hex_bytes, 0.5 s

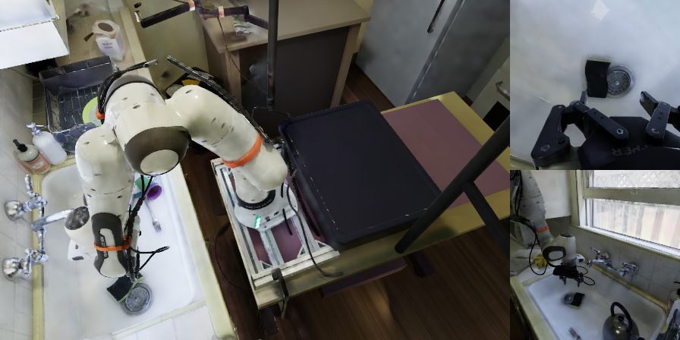R -457 1091 365, 0 100 -3, 84 -2 -55, 81. Camera 1079, 0 82 57, 100 0 0

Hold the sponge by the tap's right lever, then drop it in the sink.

794796A318118027C8000
